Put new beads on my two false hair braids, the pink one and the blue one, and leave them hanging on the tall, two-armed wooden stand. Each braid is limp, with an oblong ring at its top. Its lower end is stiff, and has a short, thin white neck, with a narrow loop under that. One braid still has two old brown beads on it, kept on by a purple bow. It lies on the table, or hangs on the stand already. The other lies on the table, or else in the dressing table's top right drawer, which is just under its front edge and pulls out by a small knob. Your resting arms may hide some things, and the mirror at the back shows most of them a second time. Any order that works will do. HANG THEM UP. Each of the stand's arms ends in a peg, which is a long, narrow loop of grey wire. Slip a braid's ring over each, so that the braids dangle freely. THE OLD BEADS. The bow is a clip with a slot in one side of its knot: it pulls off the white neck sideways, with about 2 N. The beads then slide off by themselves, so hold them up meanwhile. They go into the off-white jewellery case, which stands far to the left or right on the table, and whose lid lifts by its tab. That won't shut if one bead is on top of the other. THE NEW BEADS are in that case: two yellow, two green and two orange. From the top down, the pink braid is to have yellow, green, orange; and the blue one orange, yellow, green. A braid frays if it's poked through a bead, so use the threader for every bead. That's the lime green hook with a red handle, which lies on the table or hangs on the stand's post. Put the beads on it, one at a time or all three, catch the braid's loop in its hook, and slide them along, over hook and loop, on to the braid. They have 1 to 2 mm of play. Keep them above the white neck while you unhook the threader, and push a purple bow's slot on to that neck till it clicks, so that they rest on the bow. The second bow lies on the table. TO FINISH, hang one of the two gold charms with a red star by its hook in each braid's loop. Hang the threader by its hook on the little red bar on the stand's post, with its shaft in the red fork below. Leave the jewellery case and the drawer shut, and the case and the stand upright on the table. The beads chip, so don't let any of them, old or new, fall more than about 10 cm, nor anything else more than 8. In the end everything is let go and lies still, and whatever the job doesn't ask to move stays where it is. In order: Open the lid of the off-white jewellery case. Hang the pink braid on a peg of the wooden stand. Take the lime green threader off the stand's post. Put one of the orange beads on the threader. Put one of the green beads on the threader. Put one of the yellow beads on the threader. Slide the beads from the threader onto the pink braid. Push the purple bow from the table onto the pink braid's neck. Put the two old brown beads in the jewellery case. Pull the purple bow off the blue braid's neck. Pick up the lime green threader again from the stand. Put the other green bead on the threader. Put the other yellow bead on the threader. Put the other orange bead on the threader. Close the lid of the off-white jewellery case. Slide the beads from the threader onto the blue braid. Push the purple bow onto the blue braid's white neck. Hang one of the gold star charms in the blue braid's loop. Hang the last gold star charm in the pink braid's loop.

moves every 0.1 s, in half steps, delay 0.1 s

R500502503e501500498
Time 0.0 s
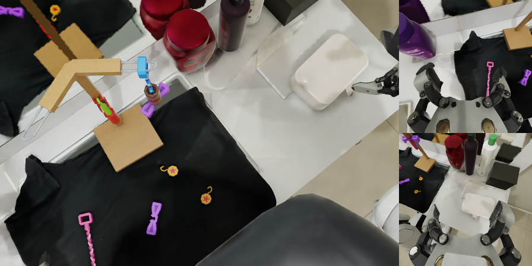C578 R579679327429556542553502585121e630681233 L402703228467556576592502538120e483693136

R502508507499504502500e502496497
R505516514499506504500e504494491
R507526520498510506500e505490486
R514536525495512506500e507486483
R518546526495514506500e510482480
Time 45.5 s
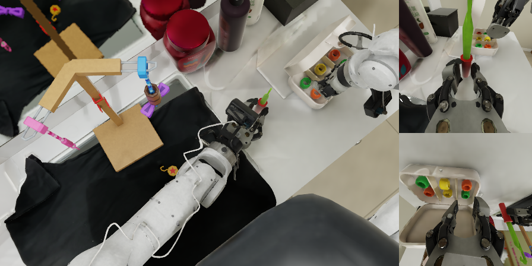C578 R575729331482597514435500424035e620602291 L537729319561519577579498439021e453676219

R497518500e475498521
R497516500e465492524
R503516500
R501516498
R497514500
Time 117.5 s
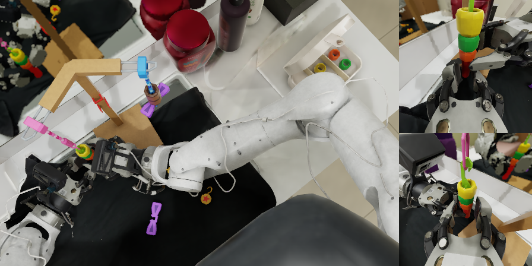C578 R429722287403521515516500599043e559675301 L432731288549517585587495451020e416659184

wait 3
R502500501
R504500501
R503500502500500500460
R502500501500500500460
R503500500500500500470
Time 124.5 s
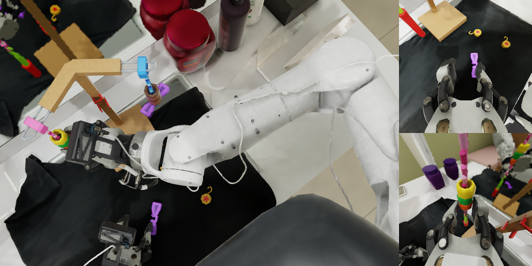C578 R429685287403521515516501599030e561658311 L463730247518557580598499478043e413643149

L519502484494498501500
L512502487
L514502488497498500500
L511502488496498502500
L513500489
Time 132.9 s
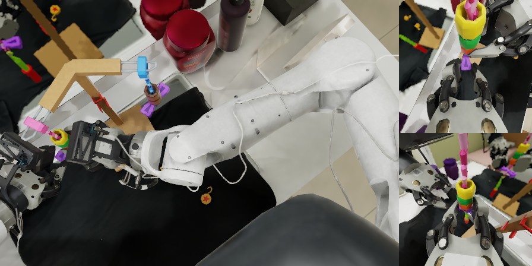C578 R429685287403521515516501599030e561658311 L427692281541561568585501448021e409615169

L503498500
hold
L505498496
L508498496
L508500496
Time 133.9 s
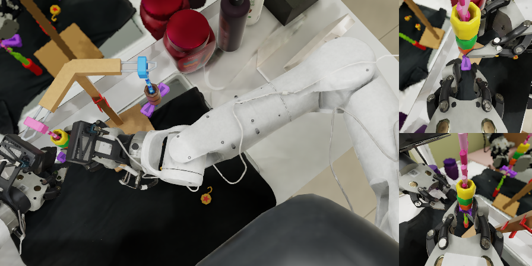C578 R429685287403521515516501599030e561658311 L428692281540560569586502449021e409615167

hold
hold
hold
hold
hold
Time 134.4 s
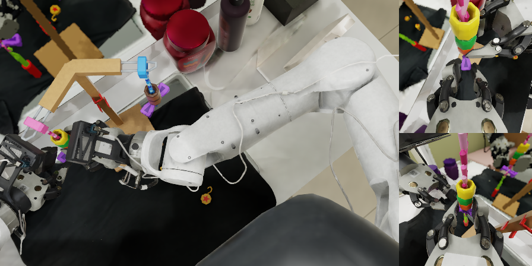C578 R429685287403521515516501599030e561658311 L428692281540560569586502449021e409615167

hold
hold
hold
hold
hold
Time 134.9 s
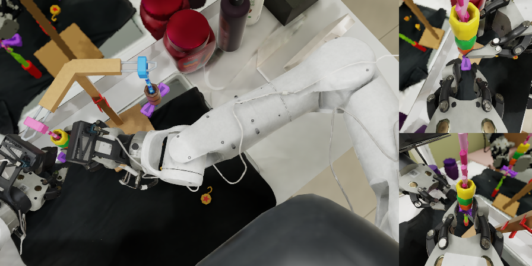C578 R429685287403521515516501599030e561658311 L429692281540560569586502449021e409615168

hold
hold
hold
hold
hold
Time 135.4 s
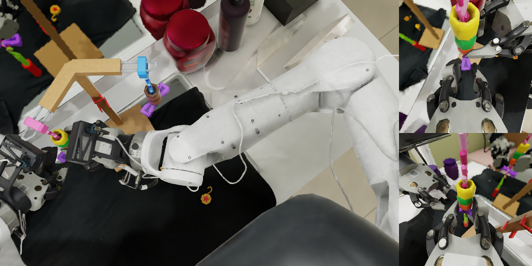C578 R429685287403521515516501599030e561658311 L429692281540560569586502449021e409615168

hold
hold
hold
hold
hold
hold
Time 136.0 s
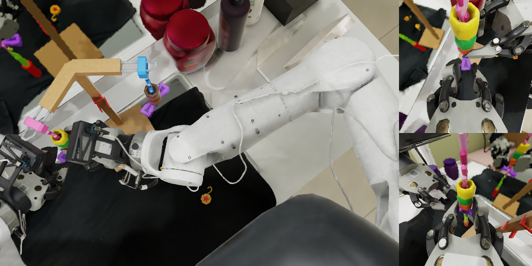C578 R429685287403521515516501599030e561658311 L429692281540560569586502449021e409615168

hold
hold
hold
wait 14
R500500500500500500514 L500500500499500502521
R500500500500500500513 L500500500499500502521
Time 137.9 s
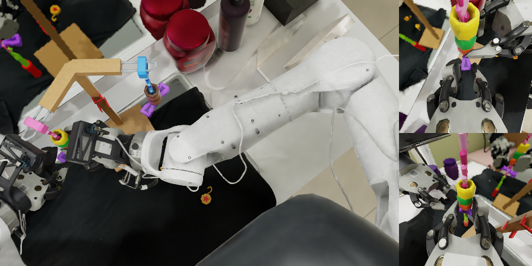C578 R429685287403521515516501599030e561658311 L429692281540561569586502449023e409615168

R500500500500500500511 L500500500500500500517
hold
hold
hold
hold
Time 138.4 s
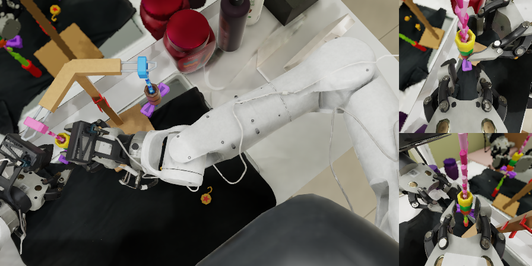C578 R429685287403521515516501599041e562658311 L429692281540561569586502449041e410615167

R508500499 L493502490
R520500497 L489500482
R522502497 L488500479
R522502497 L492500484
R520502497 L494500488
R520502497 L495498489
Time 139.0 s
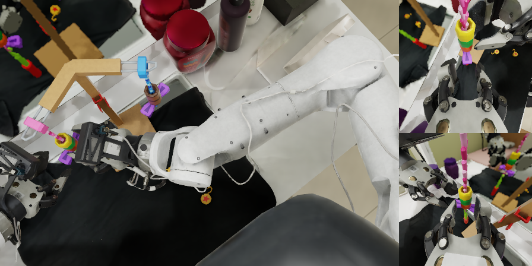C578 R434684286403521515516501599042e565657311 L426692277540561569586502449041e410616164

R517502497 L496498492
R515502496 L496500492
R514502498 L498500493
R512502497 L498500493
R511504498 L499498494
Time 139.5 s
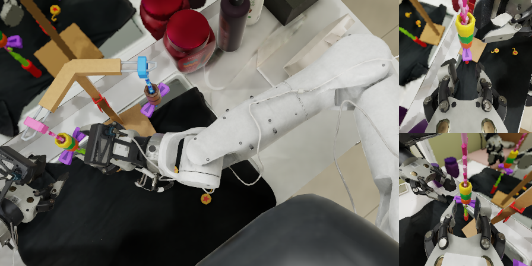C578 R437684286403521515516501599042e568657312 L425692275540561569586502449041e410616162

R511502498 L496500495
R511502498 L498500496
R507502498 L498500496
R507502498
R508502499
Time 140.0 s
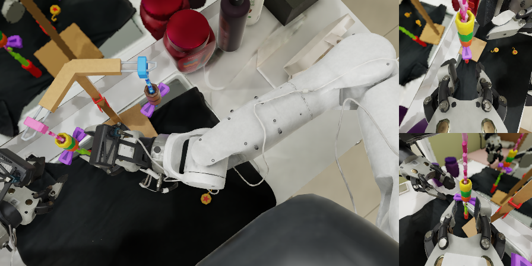C578 R439684285403521515516501599042e570657312 L425692274540561569586502449041e410616161

R510502500e511512498
R510502500e512512497
R510502497
R508502496
R508502499
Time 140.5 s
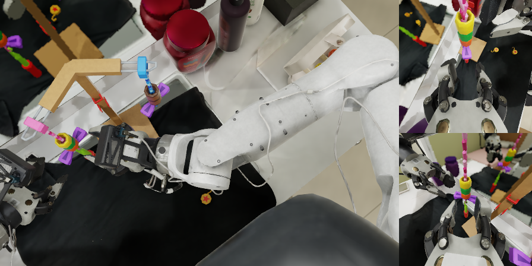C578 R442684285403521515516500599042e572658312 L425692274540561569586502449041e410616161

R510502500
R507502498
R504502498
hold
hold
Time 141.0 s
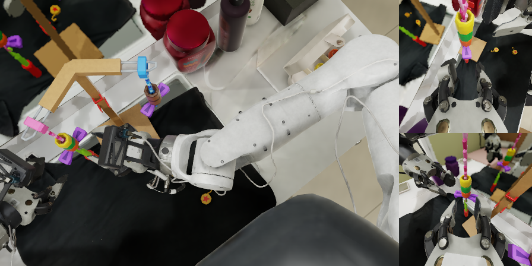C578 R443684285403521515516501599042e575658312 L425692274540561569586502449041e410616161

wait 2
R513508502502498501500e514498501
R547524510505492504500e552488503
R592542513505486504500e596474504
R625546512499486504500e625464495
R634534504491490506500e629462483
R618520498485494507500e611466475
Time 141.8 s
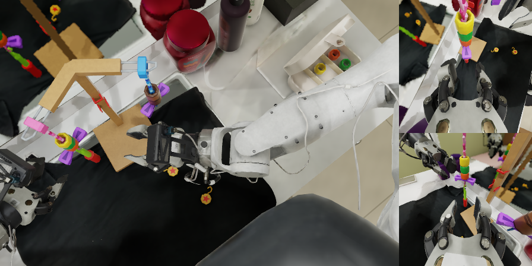C578 R462691286401516506506501600042e592654312 L425692274540561569586502449041e410616161

R580508496489496505500e573478479
R534502500e531490488
R506498502
R498496499
R497496500
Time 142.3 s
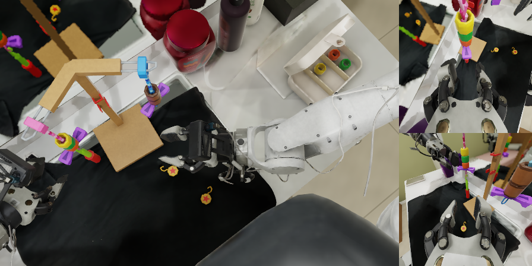C578 R476693285401514502503507600042e607649308 L425692274540561569586502449041e410616161

R497496500
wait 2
R514492552505506504500e524488491
R549474646512518507500e570468469
R567468679514524508500e580464459
R542478608509516504500e545480476
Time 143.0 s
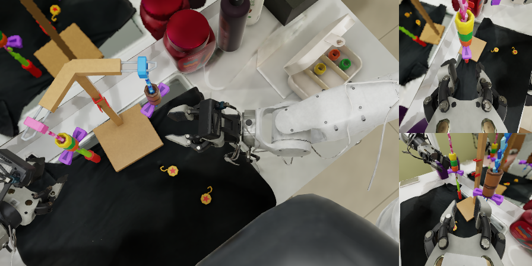C578 R482690301401510508509503600042e612646305 L425692274540561569586502449041e410616161

R513494529
hold
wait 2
L512494494
L524490488
L541484478
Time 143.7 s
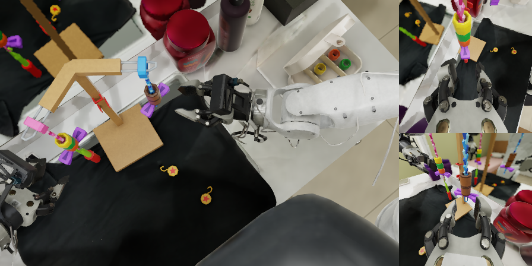C578 R485688310401509513513500599042e618644303 L426691273540561569586502449041e410616160

L553478472
L564478480500502497500
L567480490
L566486504
L568490515500504500500
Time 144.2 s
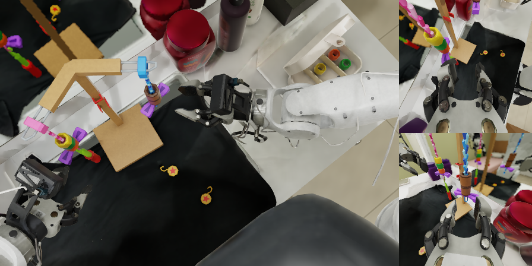C578 R485688310401509513513500599042e618644303 L440687269540561568586501449041e411616154

L569494524
L567498527
L564502532498504499500
L563502536
L556504541500504500500
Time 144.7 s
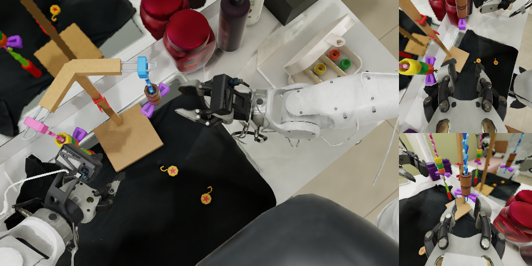C578 R485688310401509513513500599042e618644303 L456686276542561567585500447041e410613165

L555506543
L541512552500504500500
L530516554
L513512539
L504510532
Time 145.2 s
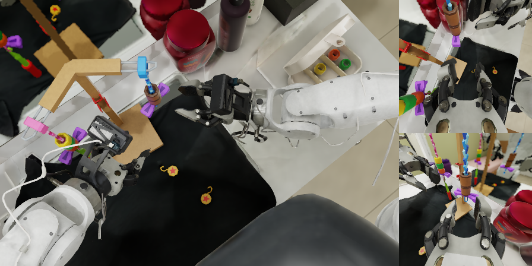C578 R485688310401509513513500599042e618644303 L467689287544561566583500444041e411611182

L495510534
L496510532
L497510525
L497508520
L497506518
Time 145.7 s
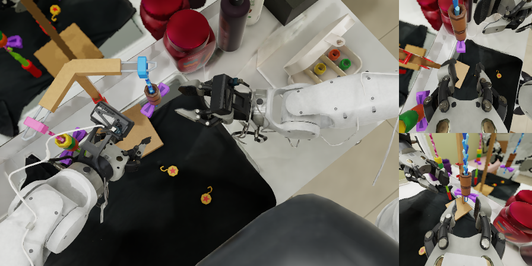C578 R485688310401509513513500599042e618644303 L466692294544561566583501444041e412613188

L498504516
L499502514
L499502514
L498504513498500499500
L499504512
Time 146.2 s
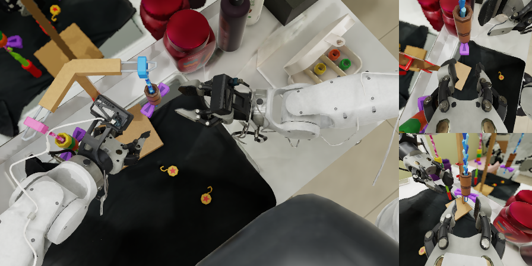C578 R485688310401509513513500599042e618644303 L466693297544561566583500444041e413613191

L498502509
L500500503
hold
hold
R492494501 L504500508
R483488503 L508500513
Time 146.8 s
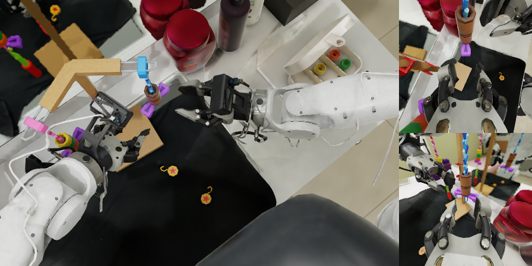C578 R485688310401509513514500599042e617644303 L466693298544562565583500444041e413614193

R473484503 L508500516
R473488503 L508500516
R475492504 L507500515
R479494505 L506500512
R480496503 L506500512
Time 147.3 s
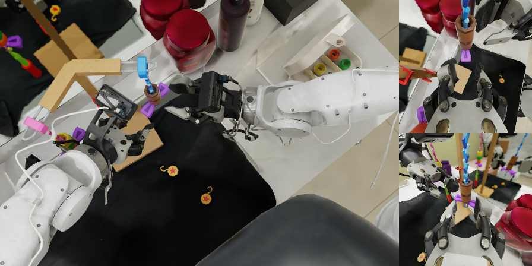C578 R480686310401509513513500599042e614644305 L468693301544562565583500444041e414614196

R482498504 L507500510
R482500504 L506500509500502500500
R484500505 L505500511
R485500504 L503500510
R489500502 L504500508
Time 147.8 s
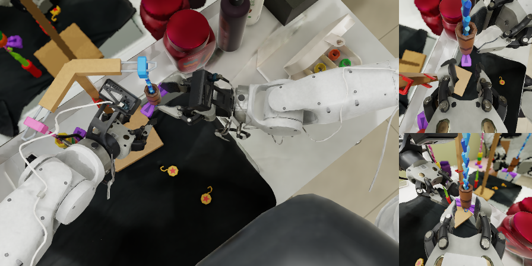C578 R476686311401509513513500599042e610645307 L469693304545562565583500444041e415614198

R489500502 L504500505
R490500503 L504500505
R490500503 L502500507
R490500503 L502500507
R489500502 L502500507
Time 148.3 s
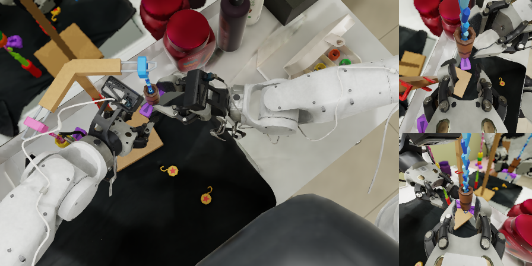C578 R473685311401509513513500599042e608645308 L470693305545562565583499444041e416615200

R490500503 L502500507
R495500504500500500460 L500500503
R498500503500500500460
R499500502500500500472
R497500500500500500474
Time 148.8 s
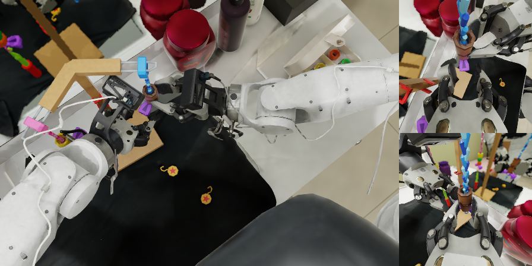C578 R472685311401509513513500599027e607646309 L471693306545562565583499444041e416615200

R497500500500500500474
R500500500500500500474
R500496500
R500494500
R500490500
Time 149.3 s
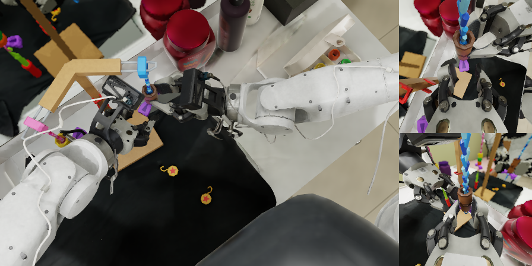C578 R472685311401509513513500599027e607646309 L470693306545562565583500444041e416615200

R500492500
R500490500
R501490498
R501490498
R501492498
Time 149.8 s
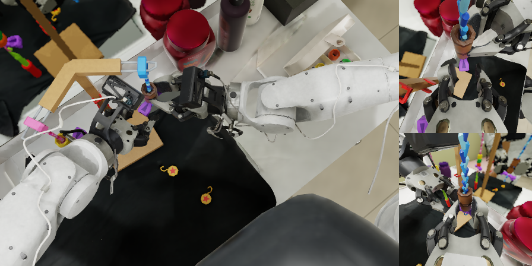C578 R472683312401509513514500599027e607645309 L470693306545562565583500444041e416615200

R501496498
hold
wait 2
L496500502500496500500
L489500505500492500500
L493500502500494500460
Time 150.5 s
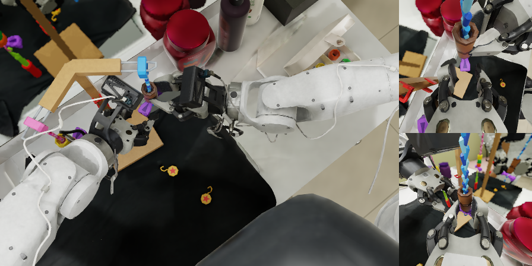C578 R472683312401509513513500599027e607645308 L470693306543562566584500445041e416615200

L498500499500498500460
L501500498500500500473
L500500500500500500479
L500500500500500500479
L500500500500500500479
L508500496
L513500492
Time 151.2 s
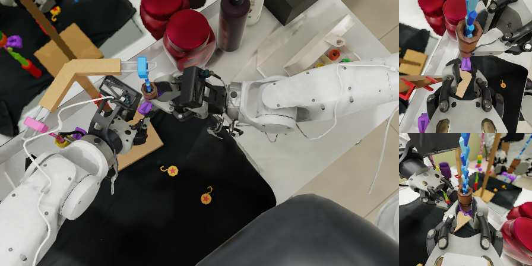C578 R472683311401509513513500599027e607645308 L469693306542562567585500447022e416615200

L518500476
L518500461
L503500455
L486500462
L481500471
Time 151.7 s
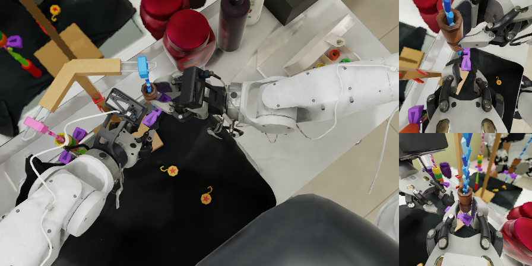C578 R472683311401509513513500599027e607645308 L471693299542562567585500447022e414614195

L488500476
L490498483
L491500486
L492500487
L494500488
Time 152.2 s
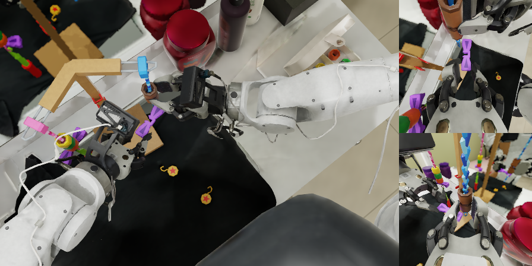C578 R472683311401509513513500599027e607645308 L468693294542562567585500447022e413613190

L494498491
L493498490
L493500490
L495500494
hold
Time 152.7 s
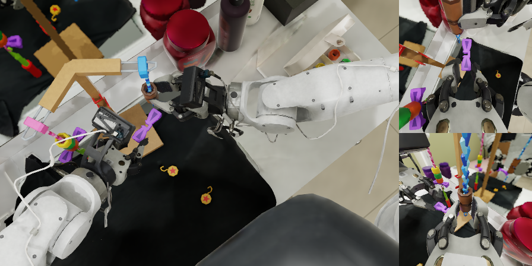C578 R472683311401509513513500599027e607645308 L467693291542562567585500447022e412613187

hold
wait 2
L493522492501496498490e497512498
L479578472500482493490e488542489
L465646432495468489490e482576477
L470686389491464488490e483596465
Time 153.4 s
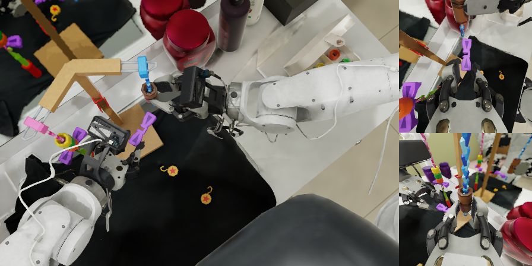C578 R472683311401509513513500599027e607645308 L463702289537559572589499455022e411618185

L484682359492468491490e488598456
L500648358492474494490e496582455
L510594395492484497490e499552467
L511540451494494498490e499522487
L504510488
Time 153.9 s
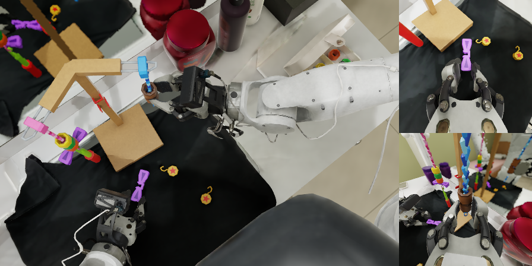C578 R472683311401509513513500599027e607645308 L460735262523561576597494476022e408636176

hold
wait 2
L500506500
L500512500
L499520502
L499524502
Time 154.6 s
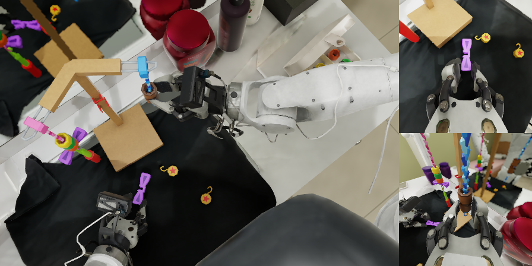C578 R472683311401509513513500599027e607645308 L460737261523561576597493476022e409638177

L499522502
L499518502
L500508503500500500523
L500506500500500500523
L500506497500500500519
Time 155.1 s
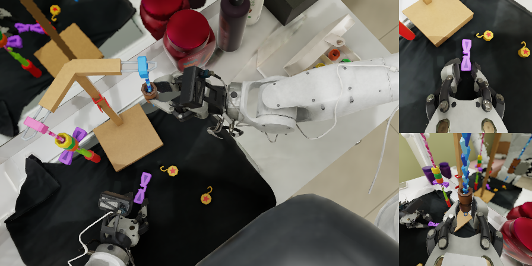C578 R472683311401509513513500599027e607645308 L460740261523560576597493476032e409640178

L495508496
L492508497
L492508497
L492508497
L492494497
L492482497
L498470499
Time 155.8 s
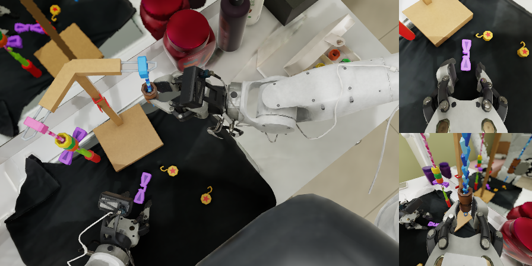C578 R472683311401509513513500599027e607645308 L460740261523560576597493476043e409640178

L500466500
L500480500
L500494500
hold
hold
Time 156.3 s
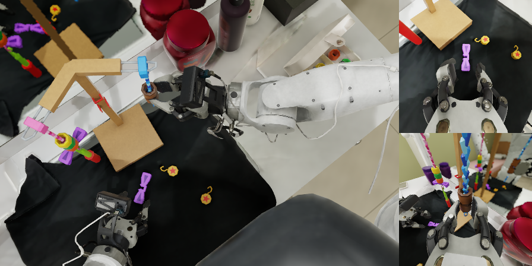C578 R472683311401509513513500599027e607645308 L460735261523560576597493476044e408637175

R500512500
R500524500
R500524497
R500524497
R500528497
R501534498
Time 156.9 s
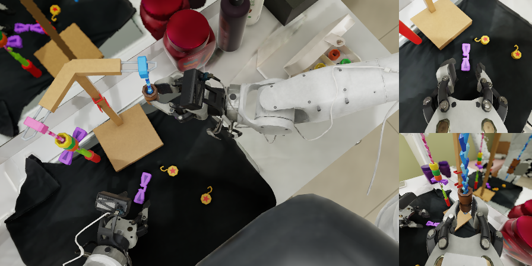C578 R472687312401508514514500599027e606646309 L460735261523561576597493476044e408637175

R500528497
R500528497
R500530497
R501534498
R500528497
